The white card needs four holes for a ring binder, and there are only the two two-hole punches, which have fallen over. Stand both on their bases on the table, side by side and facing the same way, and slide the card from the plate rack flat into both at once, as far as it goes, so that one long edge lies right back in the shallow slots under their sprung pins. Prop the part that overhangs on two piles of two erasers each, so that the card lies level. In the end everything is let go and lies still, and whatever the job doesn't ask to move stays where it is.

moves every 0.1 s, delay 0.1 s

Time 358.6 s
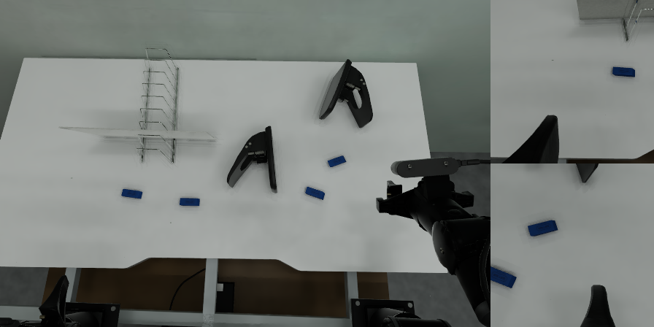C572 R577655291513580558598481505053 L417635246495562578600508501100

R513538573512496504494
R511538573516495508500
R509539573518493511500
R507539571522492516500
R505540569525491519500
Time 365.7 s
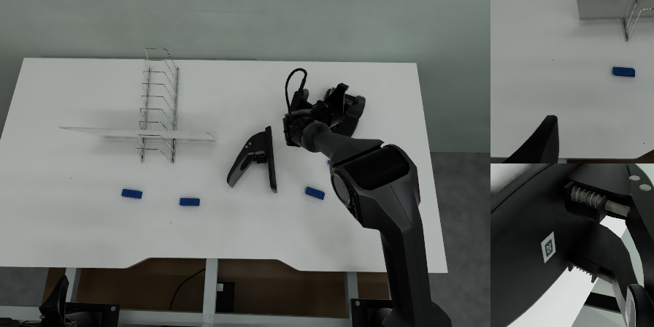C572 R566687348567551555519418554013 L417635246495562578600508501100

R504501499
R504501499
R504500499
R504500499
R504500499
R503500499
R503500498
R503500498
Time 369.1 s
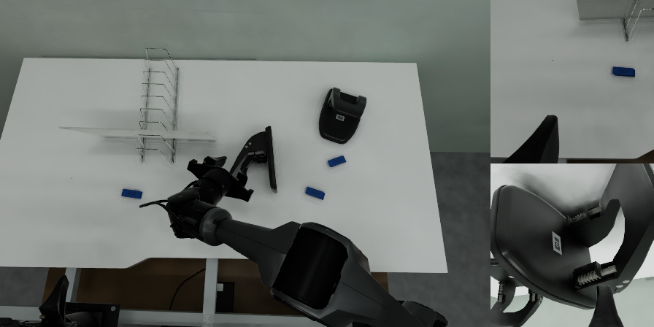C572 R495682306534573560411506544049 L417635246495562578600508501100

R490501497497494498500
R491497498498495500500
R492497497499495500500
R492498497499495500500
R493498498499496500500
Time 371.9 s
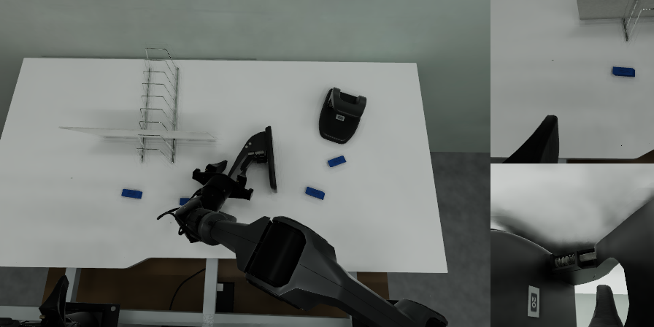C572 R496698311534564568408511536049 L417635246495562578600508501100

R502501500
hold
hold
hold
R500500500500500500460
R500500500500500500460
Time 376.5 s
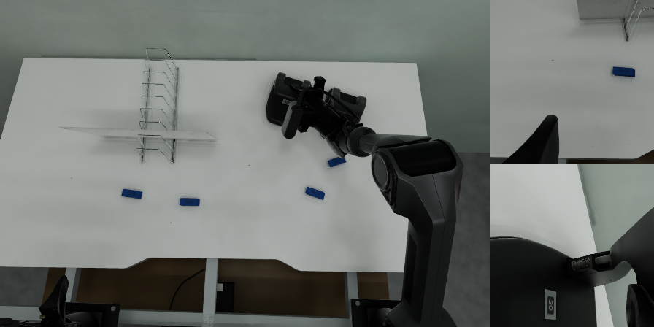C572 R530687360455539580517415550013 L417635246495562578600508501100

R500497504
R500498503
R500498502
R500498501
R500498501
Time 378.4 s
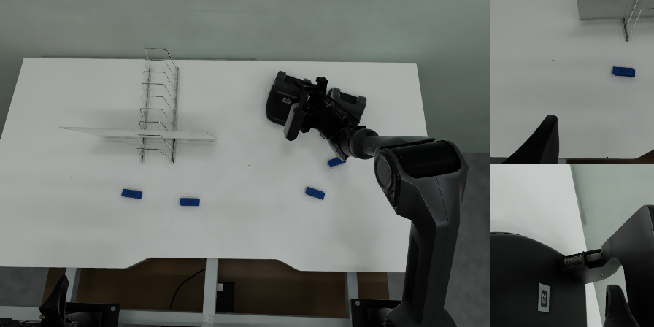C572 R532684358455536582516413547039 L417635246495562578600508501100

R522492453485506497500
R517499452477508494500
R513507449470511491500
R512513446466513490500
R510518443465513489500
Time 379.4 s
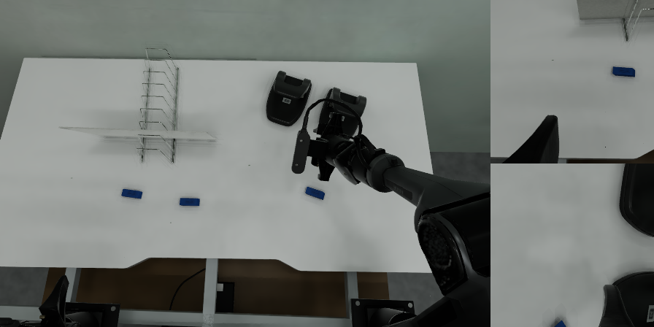C572 R542684320488586549513453587041 L417635246495562578600508501100

R510520453470515483500
R510520455471515482500
R511522457471516480500
R512521459472516479500
R512517465475515480500
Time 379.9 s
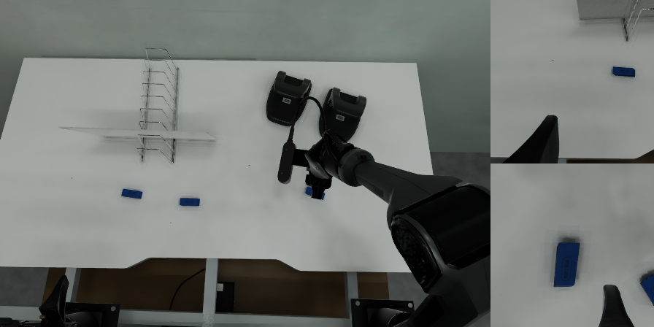C572 R544691304513598515520483596041 L417635246495562578600508501100

R512514469478514481500
R510509478485510487500
R508504484491507491500
R506501489495505495500
R505501490496504496500
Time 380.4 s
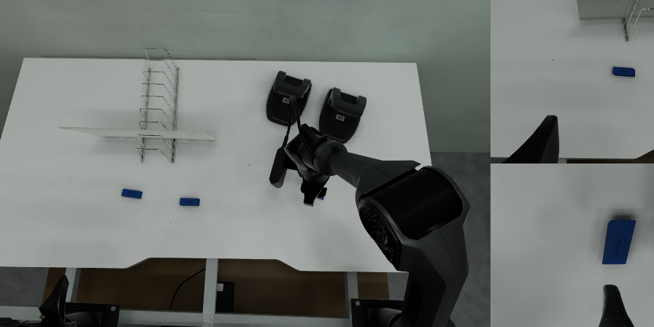C572 R546695297529596493528498596041 L417635246495562578600508501100

R505501491496504496500
R505501491496503496500
R505501492497503497500
R503500495499502498500
R501500497
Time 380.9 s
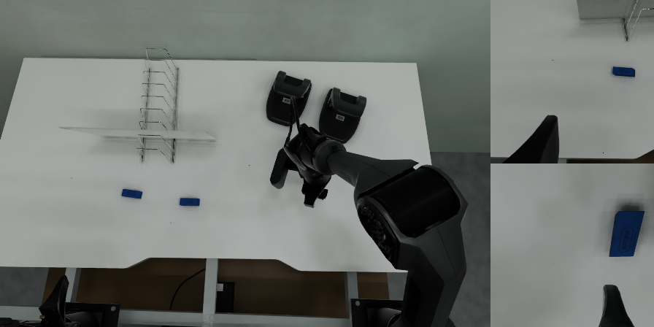C572 R547695295531594490531500595041 L417635246495562578600508501100

R501501498
R501501498
R501501498
R501500498
hold
hold
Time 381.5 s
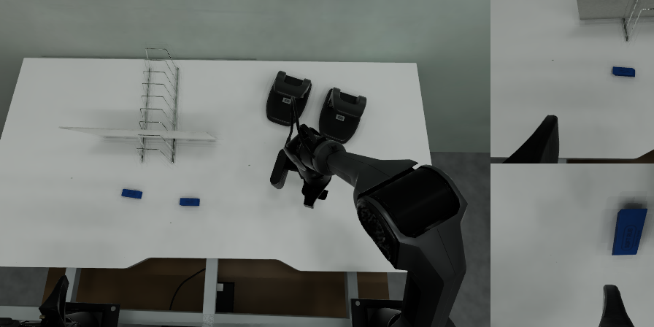C572 R547695295532594490532500595041 L417635246495562578600508501100

hold
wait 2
R500512501
R500525501
R500532501
R499532502
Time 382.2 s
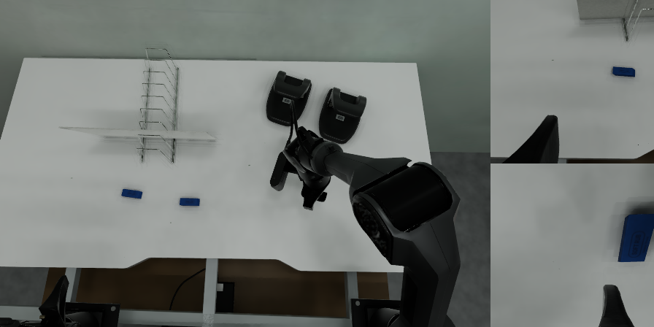C572 R547699294532594488533501595041 L417635246495562578600508501100

R499526503
R499521503
R498513504
R498507505
R498503505
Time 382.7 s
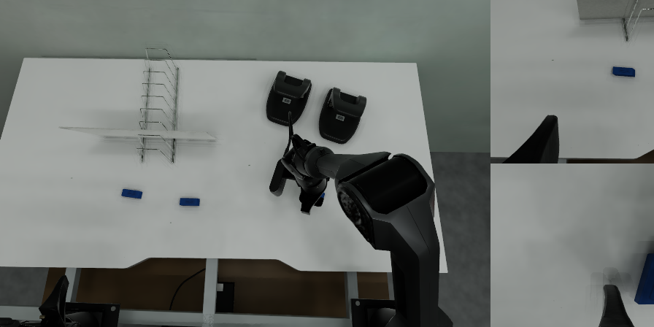C572 R548708293533594488533501595041 L417635246495562578600508501100

R498502505
R498502505
R498502505
R498501504
R498500504
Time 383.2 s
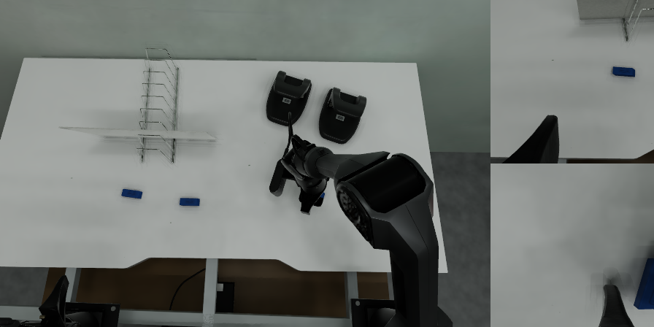C572 R548709293532594488532501595041 L417635246495562578600508501100

R499500503
hold
hold
hold
hold
R500500500499500500480
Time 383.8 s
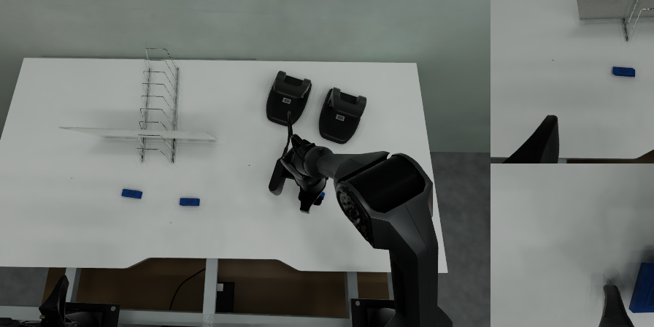C572 R547709294532594489532500595041 L417635246495562578600508501100

R500500500499500500480
R500500499500500500490
R500500498
R500500498
R501500498
R501499498499500500488
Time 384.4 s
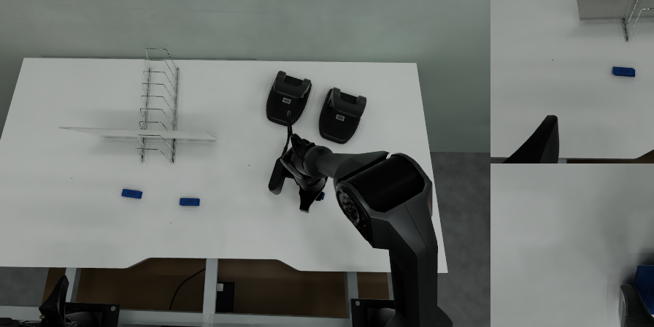C572 R547709295532594490532500595022 L417635246495562578600508501100

R501498498499500500488
R501490498499500500492
R501482498499500500493
R508479510500490500493
R515480522500481501490
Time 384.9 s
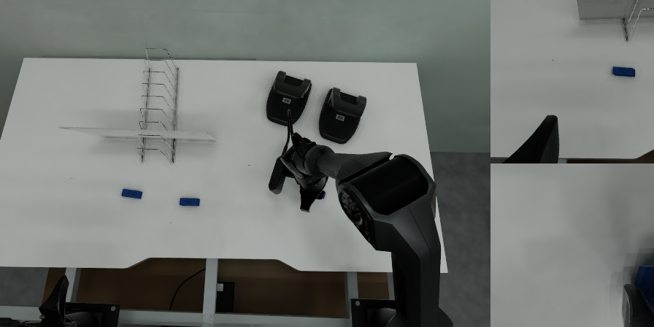C572 R547706295532594490530500595018 L417635246495562578600508501100

R525485534500470501490
R532488543501464500490
R532489548502461500490
R531489550503461499490
R524493540503469499490
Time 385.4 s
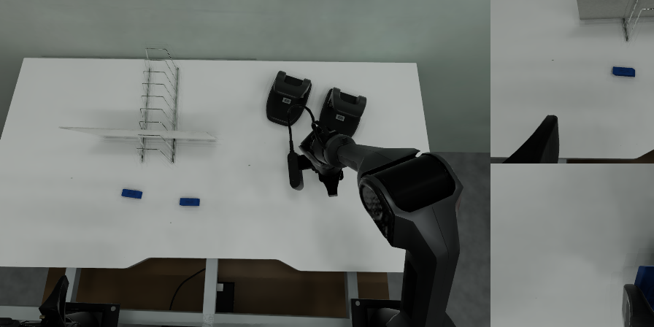C572 R557703307532595501489502599018 L417635246495562578600508501100

R517498531503477498490
R509500519502487499490
R504500511502493500490
R502500507501497500490
R501499505
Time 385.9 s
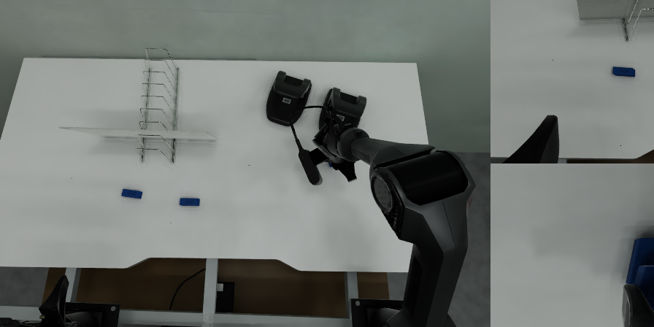C572 R563702316532594511465501594018 L417635246495562578600508501100

R502499504
R502499504
R501499504
R500499503
hold
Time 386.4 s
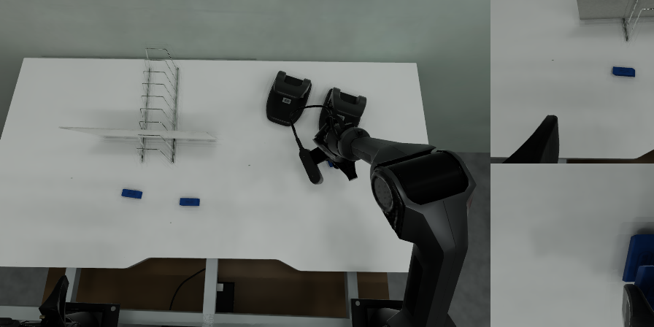C572 R563702317532594512464500593018 L417635246495562578600508501100

hold
hold
R501505501
R501511501
R501513500
R500512500
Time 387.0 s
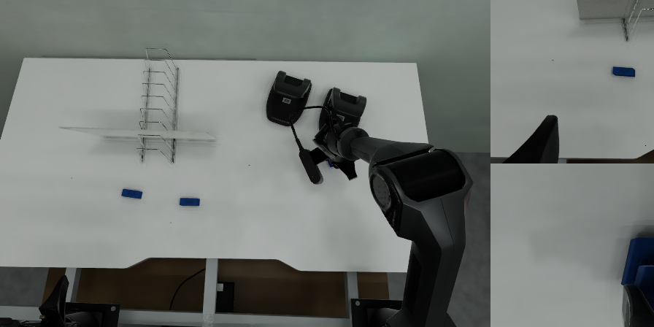C572 R563704317532594512463501593018 L417635246495562578600508501100

R500507500
R500503500
hold
hold
hold
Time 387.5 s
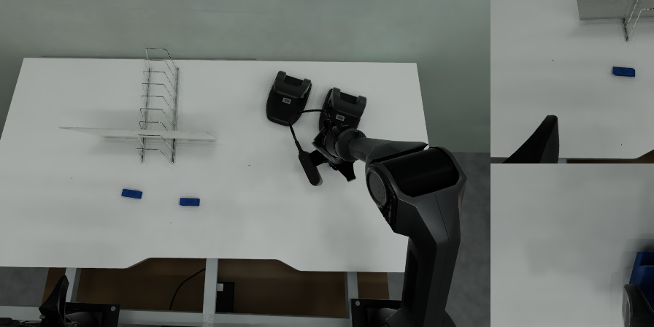C572 R563706317532594512463501593018 L417635246495562578600508501100

hold
R500500500500500500518 L496497510493504507493
R500500500500500500518 L493494521487507513493
R500492500500500500517 L490495533481512520487
R500483500500500500506 L489495542479516524490
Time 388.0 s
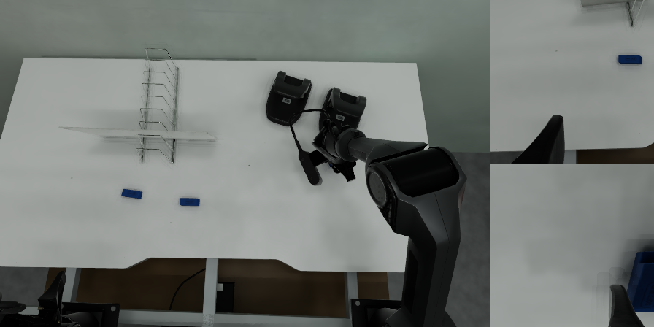C572 R563706317532594512464500593035 L416636249493570571599515495092

R500469499 L492502548478519526486
R501458498 L495507552477520527491
R507453490503512505500 L500515554478523526487
R512453484505523509500 L503521554478525525491
R517458477508534514500 L507530552478527524487
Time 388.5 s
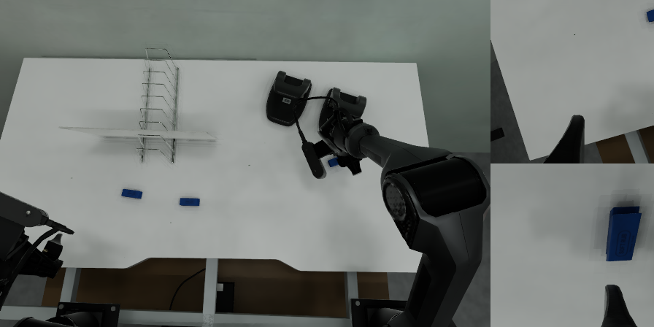C572 R564693318529594515468495595039 L413639268480587546582540460071

R518464474509539516500 L510536551477529524491
R516468473510542518500 L514545548477530523488
R514470475511542518500 L516551545477532522491
R512471476512543519500 L518559538477533520491
R510473478512543519500 L520564533476534518495
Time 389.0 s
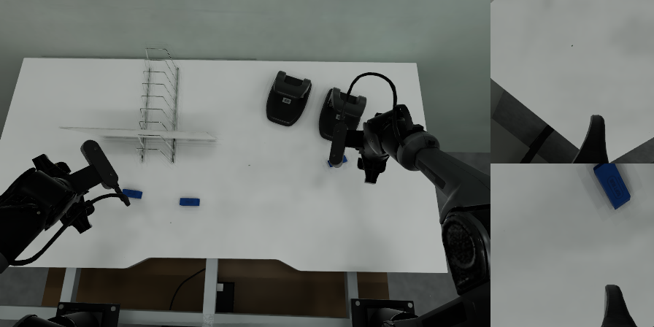C572 R571678309517597516525480595039 L418658286465591523543537418052

R509474479512542519500 L520569525476534517500
R508476480512542520500 L519572518476533516500
R507478481512542520500 L516565511479529513500
R507479481512542520500 L513558506482525510500
R506480482511543520500 L508535504489516506500
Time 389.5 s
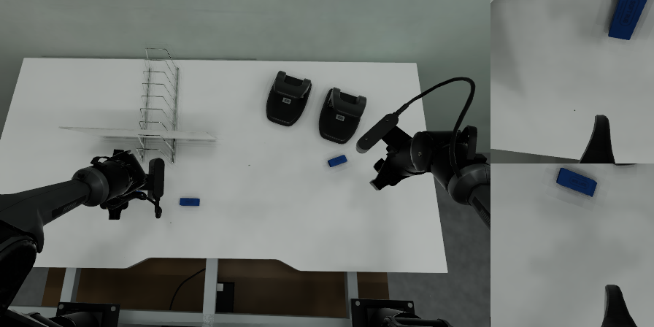C572 R575667302505596526578480559039 L425687294453588510497509400049

R506481483511543521500 L505516503495509503500
R506484484511542521500 L502503503499504501500
R506485484511542521500 L502500503
R506487484511542522500 L501500502
R506489485510542522500 L501500502
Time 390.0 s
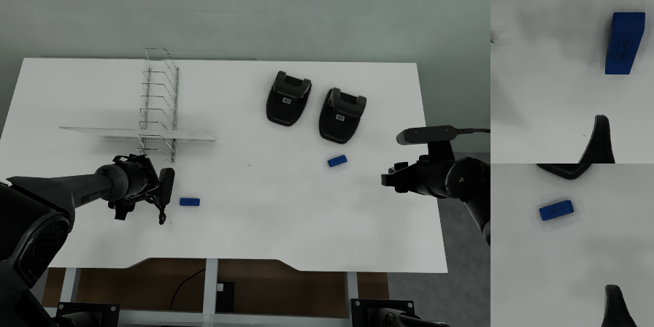C572 R579660295499592539600500502039 L426693294451587508487502401049

R507491485510542522500
R507493485510542523500
R508495485509542523500
R508497486509542523500
R507498488508538521500
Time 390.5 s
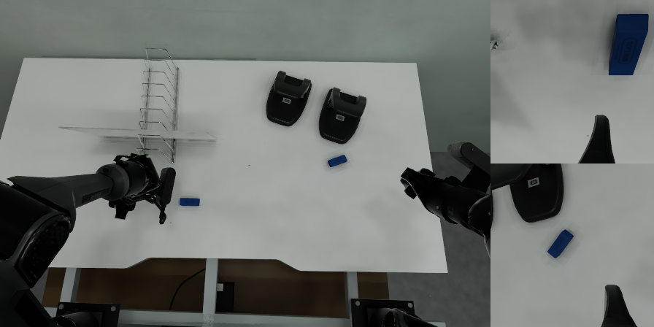C572 R582657289499586551580531448039 L426693295451587509485502401049

R506499489507533519500
R503499493505521512500
R501500497503510506500
R500500499501504502500
hold
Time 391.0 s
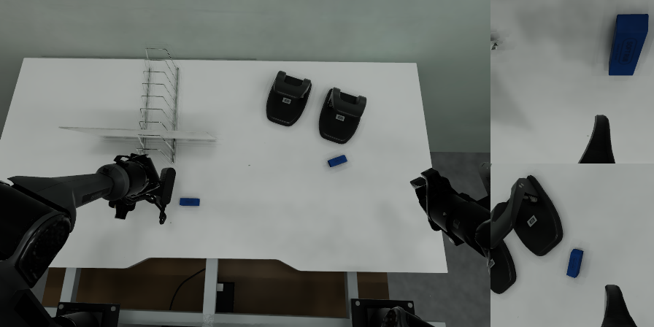C572 R584657286502583556551547428039 L426694295451587509485502401049

hold
hold
L500513500
L500525500
L500531500
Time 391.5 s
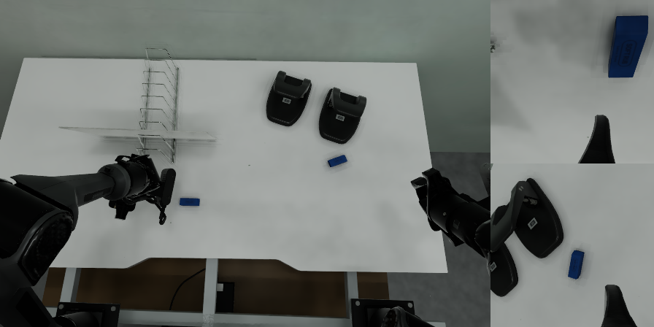C572 R585657286502583556549548427039 L426695295451587509485501401049

L501530501
L502524502
L502519502
L501512502
L501507502
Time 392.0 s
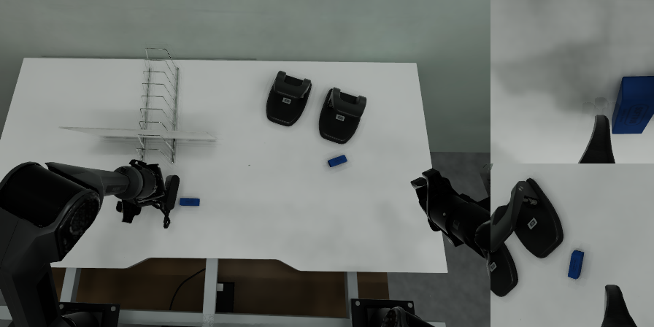C572 R585657286502583556549548427039 L426706294450586509484501401049

L501503501
hold
hold
hold
hold
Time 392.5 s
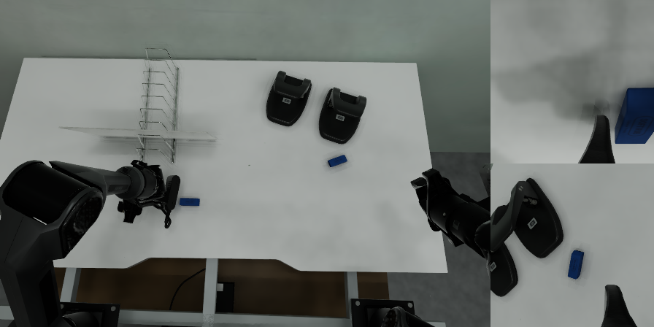C572 R585657286502583556549548427039 L426707295451587509484501401049

hold
hold
hold
hold
L499500500499500501472
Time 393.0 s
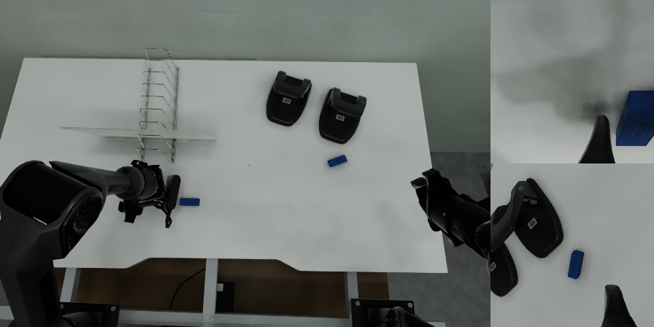C572 R585657286502583556549548427039 L427707295451587509485502401049

L499500500499500501472
L500500500500500501485
hold
hold
L498500499
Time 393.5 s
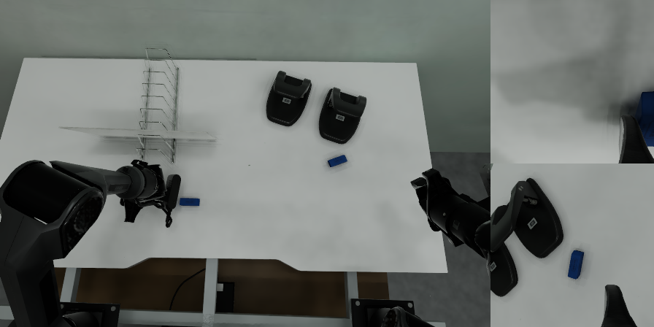C572 R585657286502583556549548427039 L427707295451587509485502401022

hold
L499499499499500500488
L499499499500500500488
L500488500500501500492
L501476500499501500492
L524479501495516501492
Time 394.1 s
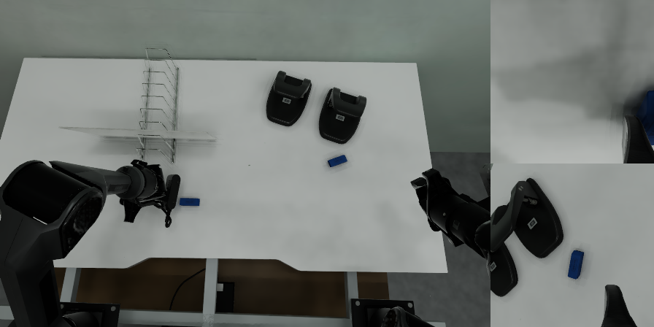C572 R585657286502583556549548427039 L426706295451586509484502401018

L547486501490530503490
L571494507489540502490
L582496512490543501490
L583497516492540501490
L582497519493537500490
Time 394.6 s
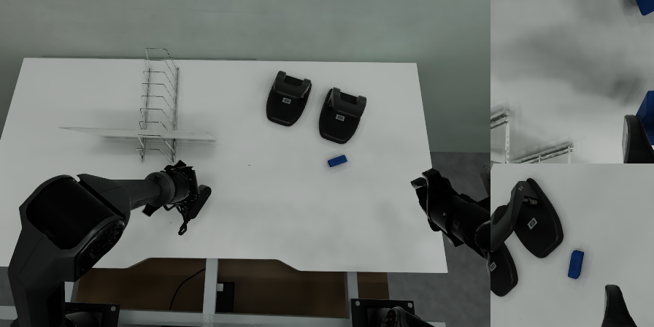C572 R585657286502583556549548427039 L449702299455587521444490418018

L581497524495533499490
L579497527497531498490
L578496531499528497490
L577496533500526497490
L576496536502524496490
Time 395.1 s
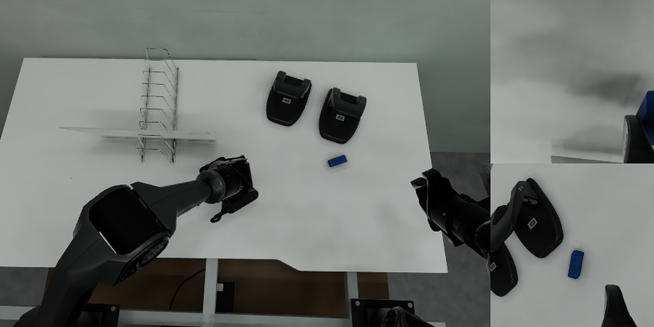C572 R585657286502583556549548427039 L482702311469589535413489451018

L574496538503522495490
L571495540505521493490
L569494542507520492490
L551500531506515494490
L535508519504510496490
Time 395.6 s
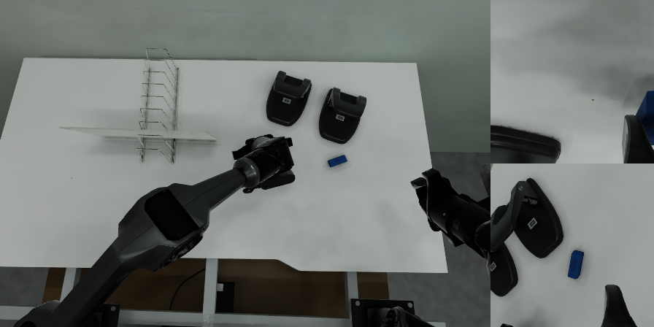C572 R585657286502583556549548427039 L508702327486588546403498475018

L518513507502505498490
L510513501500503498490
L507506499
L508499500
L507499499
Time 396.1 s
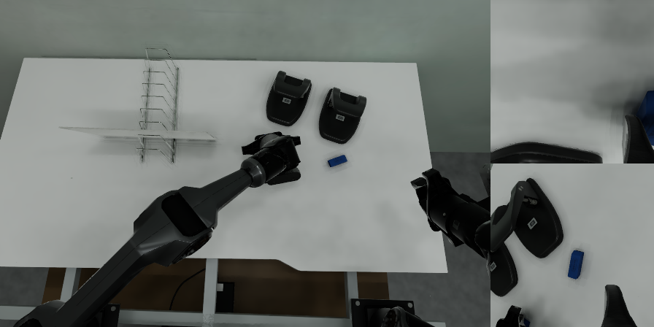C572 R585657286502583556549548427039 L515707332491587549402500483018

L507499499
L507499499
L507499499
L506499499
L505499499
L505499499
L504499499
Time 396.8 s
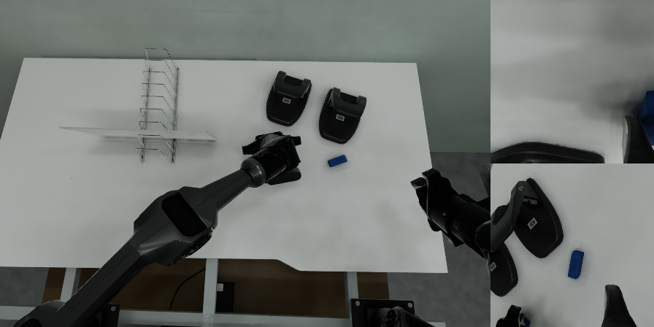C572 R585657286502583556549548427039 L515707332492587549401501483018

L504499499
L503499499
hold
hold
L501500499500500501518
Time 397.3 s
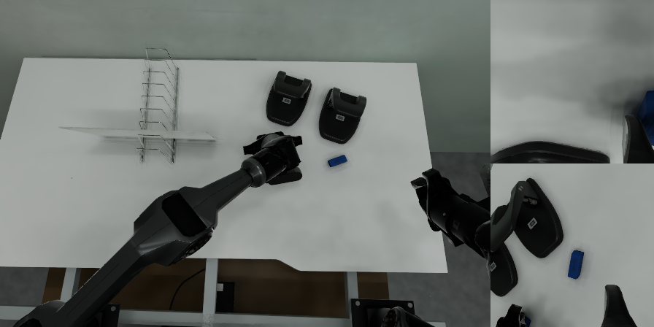C572 R585657286502583556549548427039 L517707332494587549401502484018

L501500500500500501518
L499491500501499501517
L496482501500499501506
L494469502
L494457502
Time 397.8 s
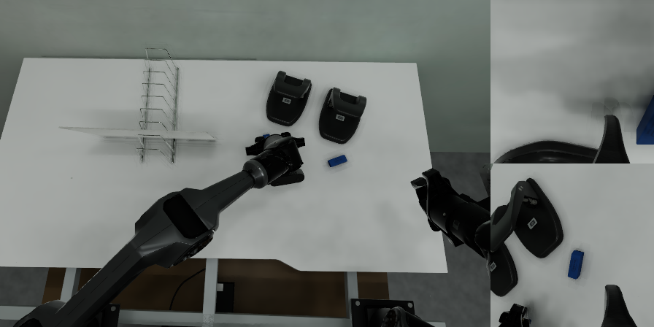C572 R585657286502583556549548427039 L518705331495587549401503485039

L481456493498487498500
L467460485495476496500
L452473474493463495500
L443483468493456494500
L436491464494452496500
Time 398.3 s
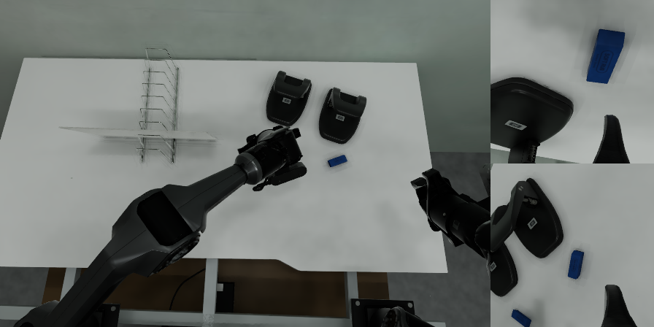C572 R585657286502583556549548427039 L510691324488589543408506462039

L434495462495452497500
L432499459496451500500
L431501457497451502500
L432505454499452505500
L432508453500453508500
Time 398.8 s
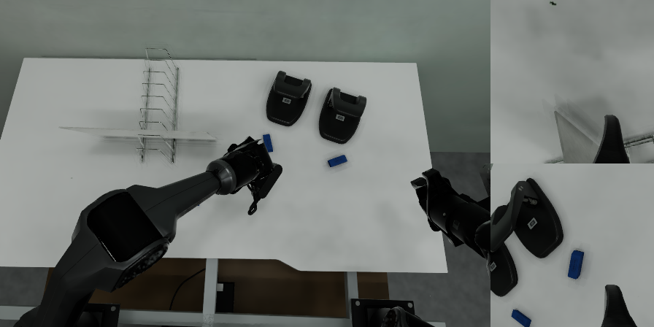C572 R585657286502583556549548427039 L486691307468592523448504415039

L439508457501458509500
L446508461501464510500
L465503477501477507500
L480499490501487504500
L490495498500493502500
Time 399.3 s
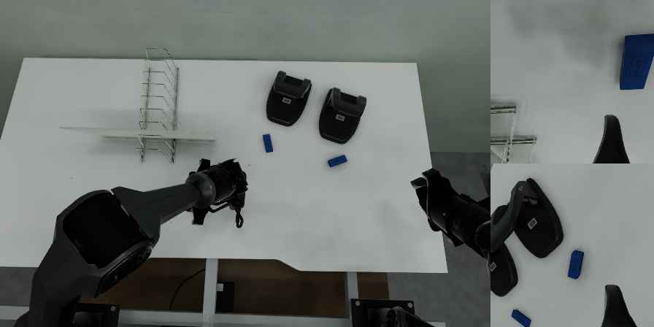C572 R585657286502583556549548427039 L467695291452587506491501400039

L492495501500496502500
L492495501500496502500
L492495501500497502500
L494496501
L496497501
